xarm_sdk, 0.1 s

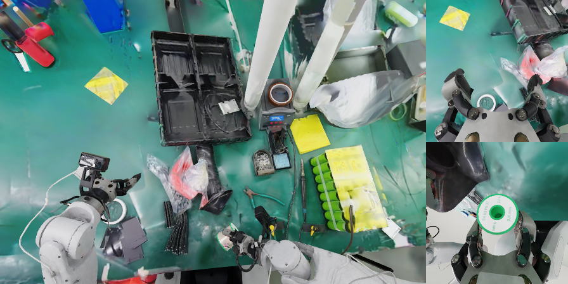R 206 -64 82, 17 59 -79, -59 -59 -56, 72. L 417 287 213, 73 -17 -66, -21 -98 2, 120. Camera 315 -5 972, 25 0 -97, 1 -100 0
right.set_servo_cartesian([205.8, -64.2, 82.4, -144.7, 14.4, -35.0])
right.set_gripper_position(508)
left.set_servo_cartesian([417.2, 286.8, 212.9, 177.9, -48.5, -10.6])
left.set_gripper_position(850)

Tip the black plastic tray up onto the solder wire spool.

right.set_servo_cartesian([219.5, -95.7, 91.9, -139.8, 9.1, -29.6])
right.set_gripper_position(222)
left.set_servo_cartesian([436.1, 266.9, 213.1, 179.0, -46.8, -11.4])
